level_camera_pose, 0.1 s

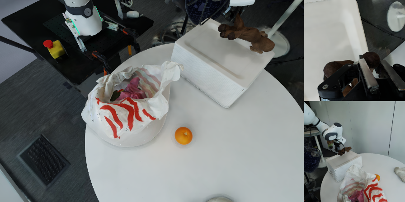R 344 361 570, 36 87 33, 78 -48 40, 24. Camera 614, 0 89 45, 100 0 0
R586590393536587533578452540024

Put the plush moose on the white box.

R588594392540586532577450539000
